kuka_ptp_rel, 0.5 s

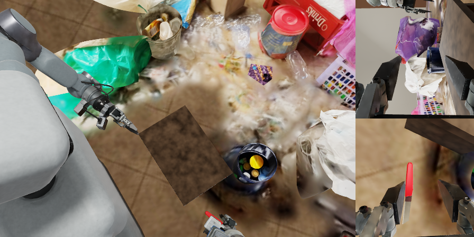R joints -22 14 -55 105 -7 3 -37, 299 -271 184, 8 36 -93, 89 40 23, 43. L joints 49 -26 58 -76 69 -10 -72, 221 163 245, 32 -95 0, 0 1 -100, 55. Camera 170 -207 1371, 18 27 -95, 84 -54 0

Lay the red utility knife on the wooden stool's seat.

R: PTP_REL {A1 -1.97, A2 11.57, A3 5.36, A4 -13.02, A5 -0.63, A6 -6.02, A7 -14.44}
R: GRIP(42.2)
L: PTP_REL {A1 0.08, A2 -0.01, A3 -0.01, A4 0.00, A5 0.02, A6 0.04, A7 -0.04}
L: GRIP(55.0)
